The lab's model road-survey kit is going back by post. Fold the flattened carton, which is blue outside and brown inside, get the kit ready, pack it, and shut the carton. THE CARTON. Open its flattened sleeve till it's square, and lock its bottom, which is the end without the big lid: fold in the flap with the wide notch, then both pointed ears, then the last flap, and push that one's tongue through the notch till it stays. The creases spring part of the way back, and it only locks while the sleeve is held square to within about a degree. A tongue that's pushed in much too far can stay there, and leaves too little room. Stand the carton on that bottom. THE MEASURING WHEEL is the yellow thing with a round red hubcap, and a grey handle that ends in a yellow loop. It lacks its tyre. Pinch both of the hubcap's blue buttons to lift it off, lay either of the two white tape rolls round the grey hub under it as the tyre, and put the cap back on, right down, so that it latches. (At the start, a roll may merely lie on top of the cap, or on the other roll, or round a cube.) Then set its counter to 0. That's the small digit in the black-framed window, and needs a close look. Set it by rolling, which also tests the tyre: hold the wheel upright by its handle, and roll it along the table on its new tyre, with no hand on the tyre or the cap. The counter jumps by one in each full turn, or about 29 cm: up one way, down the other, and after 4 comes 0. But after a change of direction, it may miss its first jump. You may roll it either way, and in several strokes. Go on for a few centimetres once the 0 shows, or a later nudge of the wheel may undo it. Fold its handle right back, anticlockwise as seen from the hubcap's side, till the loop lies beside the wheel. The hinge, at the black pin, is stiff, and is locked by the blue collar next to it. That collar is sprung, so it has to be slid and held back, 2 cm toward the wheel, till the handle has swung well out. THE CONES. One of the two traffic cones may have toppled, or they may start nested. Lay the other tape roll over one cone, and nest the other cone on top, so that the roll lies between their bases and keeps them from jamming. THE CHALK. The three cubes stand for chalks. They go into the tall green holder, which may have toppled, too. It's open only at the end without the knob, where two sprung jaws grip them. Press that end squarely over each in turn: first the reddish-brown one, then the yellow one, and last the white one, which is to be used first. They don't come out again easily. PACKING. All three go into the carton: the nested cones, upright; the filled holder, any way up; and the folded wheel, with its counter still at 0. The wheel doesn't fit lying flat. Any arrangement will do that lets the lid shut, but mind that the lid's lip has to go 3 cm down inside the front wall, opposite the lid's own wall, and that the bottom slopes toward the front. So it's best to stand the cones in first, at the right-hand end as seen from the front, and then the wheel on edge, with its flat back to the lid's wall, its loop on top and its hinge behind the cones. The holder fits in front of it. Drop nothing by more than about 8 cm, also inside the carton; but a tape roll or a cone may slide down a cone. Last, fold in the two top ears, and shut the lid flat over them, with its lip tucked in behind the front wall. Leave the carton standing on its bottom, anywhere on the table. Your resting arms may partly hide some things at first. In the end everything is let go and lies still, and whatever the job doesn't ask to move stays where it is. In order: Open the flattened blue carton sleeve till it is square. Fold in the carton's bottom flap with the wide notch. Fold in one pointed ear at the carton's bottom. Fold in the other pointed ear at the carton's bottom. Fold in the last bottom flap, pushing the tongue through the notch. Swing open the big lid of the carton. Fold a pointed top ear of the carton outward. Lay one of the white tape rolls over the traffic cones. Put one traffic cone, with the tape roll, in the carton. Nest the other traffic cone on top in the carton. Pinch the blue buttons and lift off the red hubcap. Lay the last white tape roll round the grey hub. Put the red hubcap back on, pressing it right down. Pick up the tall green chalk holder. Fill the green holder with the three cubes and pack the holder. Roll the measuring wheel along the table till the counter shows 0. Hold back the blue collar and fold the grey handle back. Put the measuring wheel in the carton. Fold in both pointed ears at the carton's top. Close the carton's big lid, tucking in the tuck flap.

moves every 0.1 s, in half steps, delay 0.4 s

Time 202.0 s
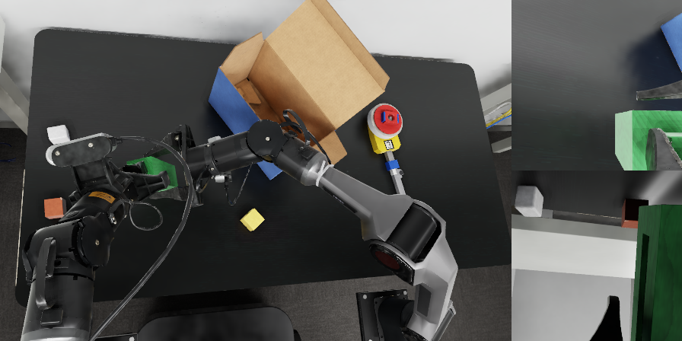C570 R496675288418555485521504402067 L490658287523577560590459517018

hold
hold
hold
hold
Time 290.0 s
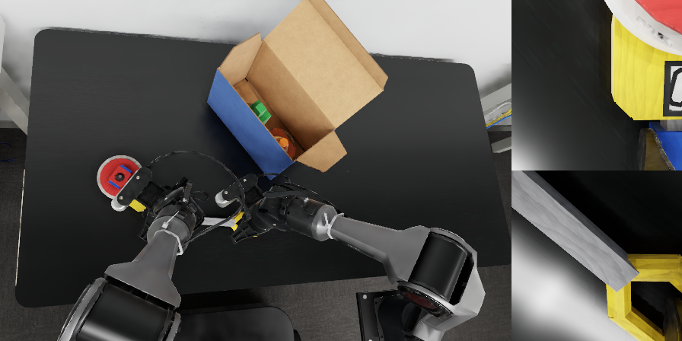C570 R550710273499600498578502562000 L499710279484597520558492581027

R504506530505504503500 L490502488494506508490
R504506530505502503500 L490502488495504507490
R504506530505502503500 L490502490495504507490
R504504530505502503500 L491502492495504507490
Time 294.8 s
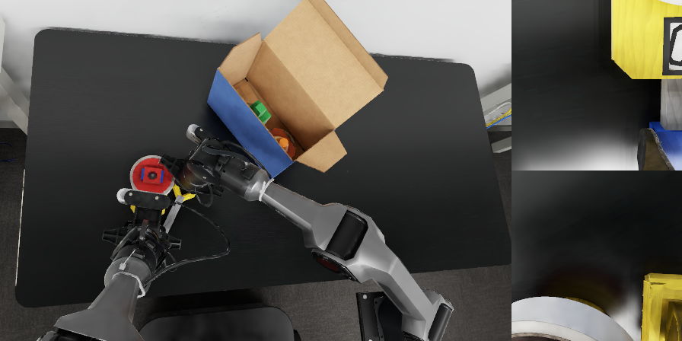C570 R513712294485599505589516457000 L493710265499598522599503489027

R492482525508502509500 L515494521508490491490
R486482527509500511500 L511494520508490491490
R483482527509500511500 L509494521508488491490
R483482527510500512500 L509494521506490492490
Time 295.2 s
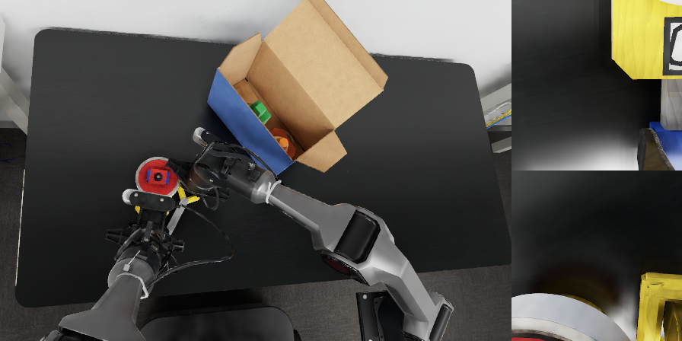C570 R517712293486599504589514456000 L496711265501598522599503485027

R483482527510500512500 L509492521508490494490
R483482527509500511500 L508492519508490494490
R482482525509500511500 L508492519508490494490
R482482525509500511500 L508492519508490494490
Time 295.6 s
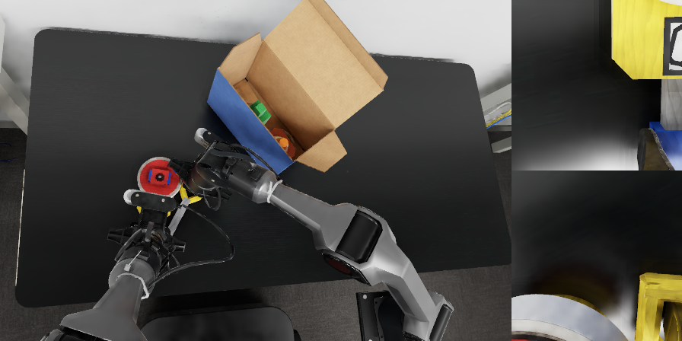C570 R517712293486599504589514456000 L496711265501597522599502485027

R480482526510500512500 L508492519506490492490
R480482526510500512500 L508492519506490492490
R480482526510500512500 L506492521508490494490
R482482525509500511500 L506492521508490494490
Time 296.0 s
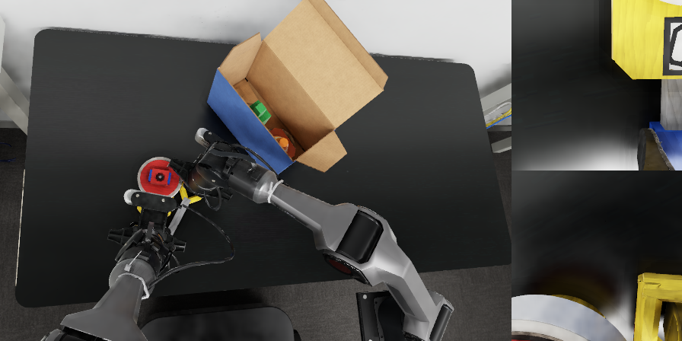C570 R518712293486599504589514456000 L496711265501597523599502485027

R482482525509500511500 L506492521508490494490
R483482524509500511500 L508492519508490494490
R483482524509500511500 L508492519506490492490
R470480530511500517500 L508492519506490492490
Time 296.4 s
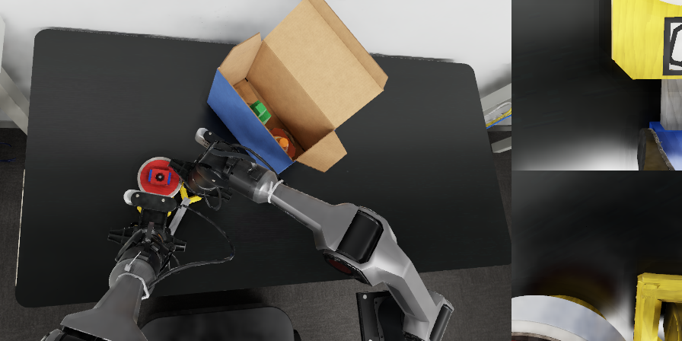C570 R518712293486599504589514456000 L496711265502597523599502485027

R454480535512500521500 L506492521508490494490
R442478540516500526500 L508492519508494494490
R433474544517500530500 L511492517506496495490
R432474543516500529500 L514492517506500495490
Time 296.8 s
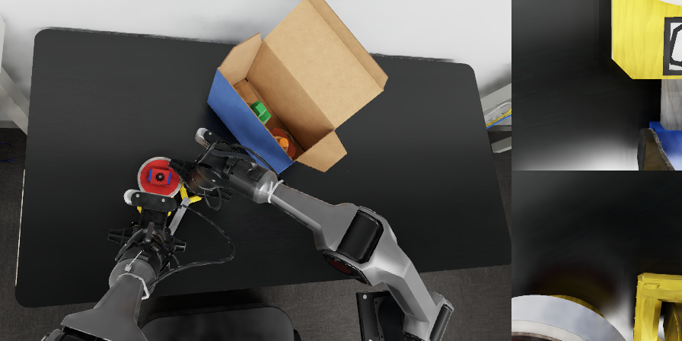C570 R518712293486599504589514456000 L496711265502597523599502486027

R427474544514502527500 L517492514506504495490
R427474544515502524500 L519492513506506495490
R427474544513504523500 L520494512507510496490
R432474540513504525500 L520494512506514498490
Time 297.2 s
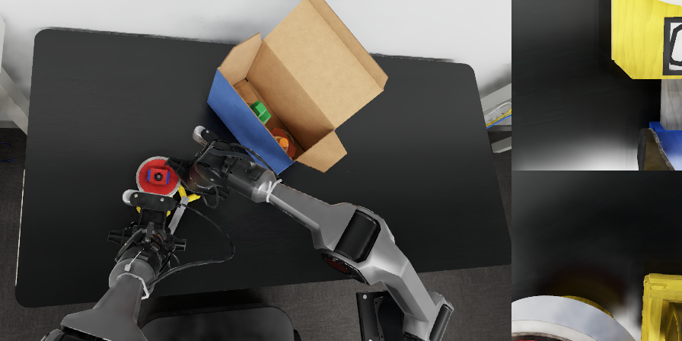C570 R515712294483598505588517457000 L496711265502597523599501488027

R437474536514504527500 L522494511507518499490
R440476534516504529500 L522494511506522501490
R440476534516506529500 L522494511507520499490
R440476534516506529500 L522494511507522499490
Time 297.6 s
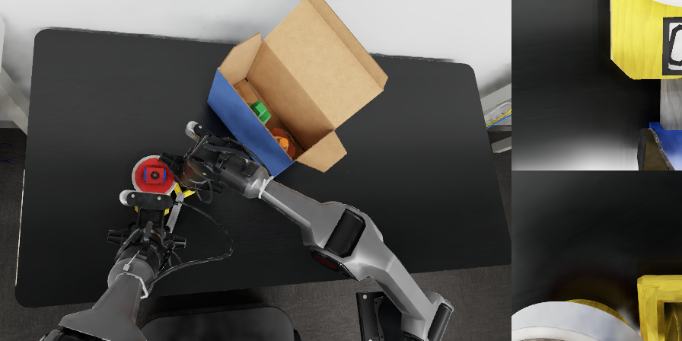C570 R512711296485599504590516458000 L496711265502597523600499495027

R440476534516506529500 L520494509506522501490
R458478527517506530500 L517494512506518501490
R475478520517506530500 L513494513506516501490
R490480513516504529500 L510494515506512501490
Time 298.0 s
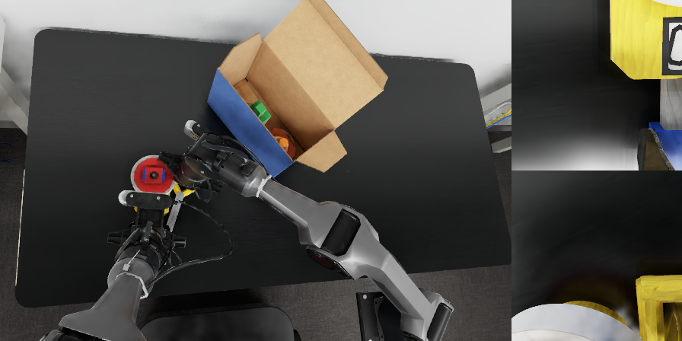C570 R512711296485599504590515458000 L496711265502597523600499495027

R506480508512504521500 L505494516507508499490
R500480510510504518500 L505494516507504499490
R491480515507502515500 L505494516506498498490
R487480519507502512500 L505494516506492495490
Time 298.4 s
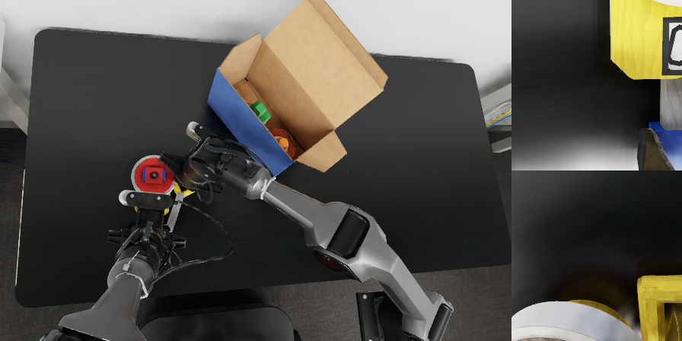C570 R513712296480598507588522458000 L496711265502597523600500492027

R484480518506502511500 L505494516506490495490
R484480518506502511500 L505494516506490495490
R484480518506502511500 L505494516505490493490
R484480518506502511500 L505494516505490493490
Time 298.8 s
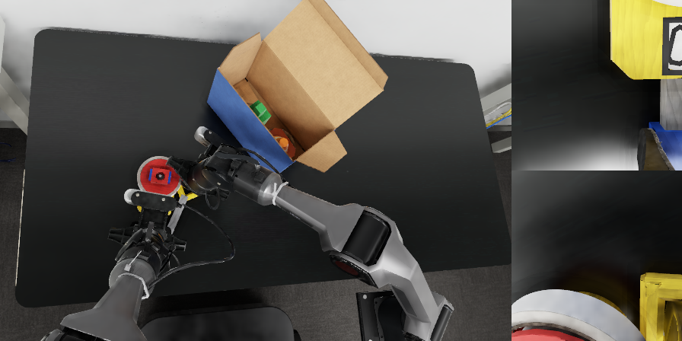C570 R515712295477597509587525458000 L496711265502597523599502485027

R484480518506502511500 L505494516505490493490
R484480518506502511500 L504494517506492495490
R484480518506502511500 L504494517506492495490
R484480518506502511500 L504494517506490495490
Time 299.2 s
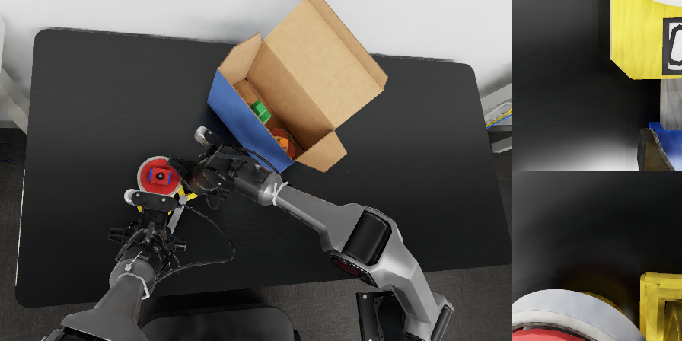C570 R515712295477597509587525458000 L496711265502597523599502486027

R486482517505502509500 L504494517506490495490
R487482516504502507500 L504494517506492495490
R489484514505500506500 L505494516506494495490
R490484513505500506500 L505494516506494495490
